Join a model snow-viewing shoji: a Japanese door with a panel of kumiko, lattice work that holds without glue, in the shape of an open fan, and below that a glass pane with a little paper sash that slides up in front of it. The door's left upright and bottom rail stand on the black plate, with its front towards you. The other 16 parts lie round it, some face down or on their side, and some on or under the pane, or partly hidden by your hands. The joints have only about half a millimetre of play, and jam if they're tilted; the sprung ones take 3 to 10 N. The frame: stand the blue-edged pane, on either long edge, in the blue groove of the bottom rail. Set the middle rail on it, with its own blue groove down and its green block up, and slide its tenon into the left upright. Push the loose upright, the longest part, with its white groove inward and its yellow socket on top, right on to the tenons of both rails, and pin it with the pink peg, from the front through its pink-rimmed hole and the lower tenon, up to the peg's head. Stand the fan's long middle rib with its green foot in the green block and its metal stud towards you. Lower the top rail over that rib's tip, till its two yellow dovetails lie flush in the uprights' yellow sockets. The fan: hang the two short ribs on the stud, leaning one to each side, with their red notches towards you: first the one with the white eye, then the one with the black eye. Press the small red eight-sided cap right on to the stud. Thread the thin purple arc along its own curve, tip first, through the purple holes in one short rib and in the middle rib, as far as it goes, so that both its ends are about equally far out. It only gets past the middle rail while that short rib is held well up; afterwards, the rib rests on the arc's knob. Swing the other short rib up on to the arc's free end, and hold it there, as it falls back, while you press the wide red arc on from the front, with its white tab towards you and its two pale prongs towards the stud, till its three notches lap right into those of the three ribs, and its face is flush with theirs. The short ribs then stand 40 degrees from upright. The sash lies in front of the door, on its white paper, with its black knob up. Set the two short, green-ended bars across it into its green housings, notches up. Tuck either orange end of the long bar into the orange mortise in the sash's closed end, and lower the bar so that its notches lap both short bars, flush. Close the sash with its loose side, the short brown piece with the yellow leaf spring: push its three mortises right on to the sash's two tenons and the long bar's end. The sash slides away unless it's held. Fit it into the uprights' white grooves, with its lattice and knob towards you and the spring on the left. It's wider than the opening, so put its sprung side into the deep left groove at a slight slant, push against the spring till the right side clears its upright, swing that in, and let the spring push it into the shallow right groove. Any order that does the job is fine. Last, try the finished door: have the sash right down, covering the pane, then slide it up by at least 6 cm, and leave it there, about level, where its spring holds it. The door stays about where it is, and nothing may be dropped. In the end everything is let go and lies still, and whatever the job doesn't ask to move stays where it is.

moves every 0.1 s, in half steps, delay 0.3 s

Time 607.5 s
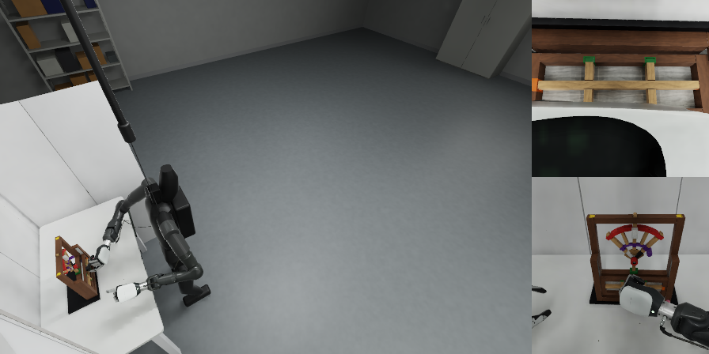C546 R219897431427550453554499416021e235882542 L278883393412544517455433441047e386901428

hold
R500508500
R503514499502502501490
R503518499
R503522499503502499490
R503524499
R503526499506502499490
R503530499506502499490
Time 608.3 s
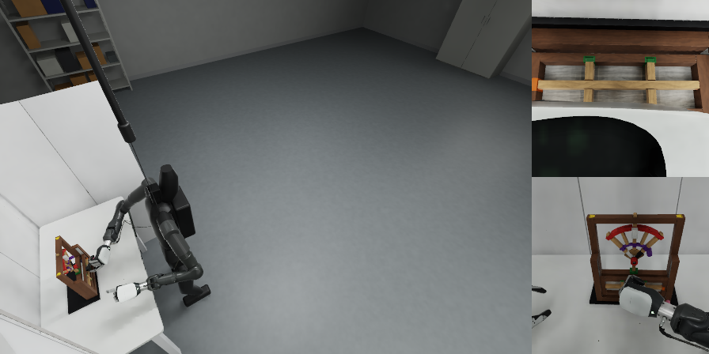C546 R218897431426548453553499415021e236883542 L278883393412544517455433441047e386901428

R503532499506502499490e515518496
R503530499507502497490e514516497
R503524499507502497490
R504518501
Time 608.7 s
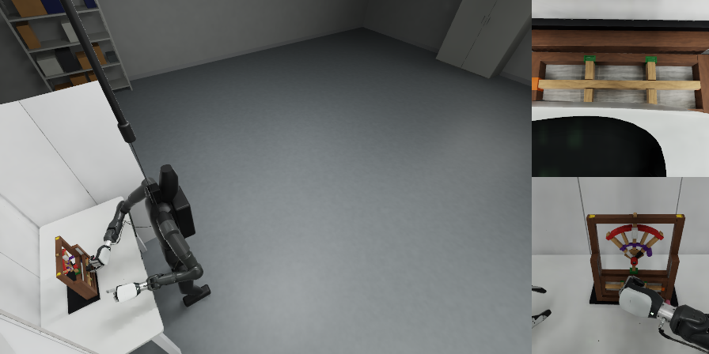C546 R218898431425547453553499415021e237884542 L278883393412544517455433441047e386901428

R504518501
R503518499
R503518499
R503516499
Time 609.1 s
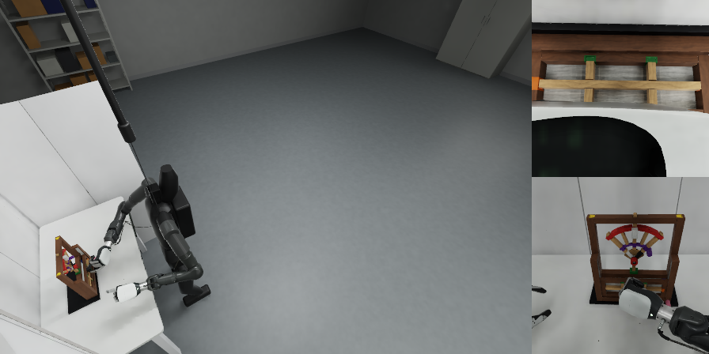C546 R218899431425548454552500415021e238885542 L278883393412544517455433441047e386901428

R503516499
R503516499
R503516499
R503516499
R503516499
R503516499
R503516499
R503516499
R503516499
R502518501506500499490
R501520503509500501490
R502520501507500500490
R502520501507500500490
R501520503507500500490
R501520503507500500490
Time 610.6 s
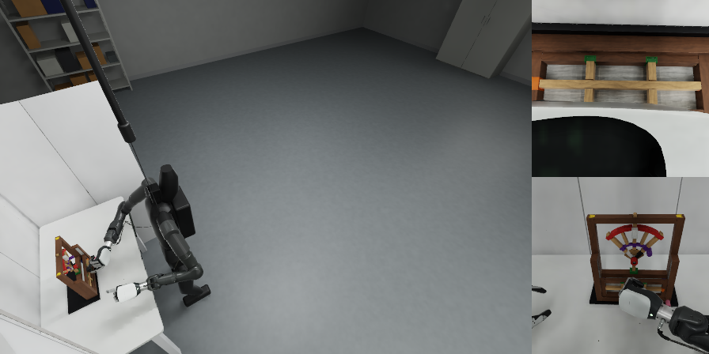C546 R218899431425548454552501415021e238885542 L278883393412544517455433441047e386901428

R501520503506500499490
R501522503506500499490
R502520501507500500490
R502518501507500500490
R501520503506500499490
R501522503506500499490
R502520501506500499490
R502518501506500499490
R501520503506500499490
R501510503504500498490
R501502503501500496490
R502494501
R502488501499500494490
R502484501
R502480501
R502474501496500499490
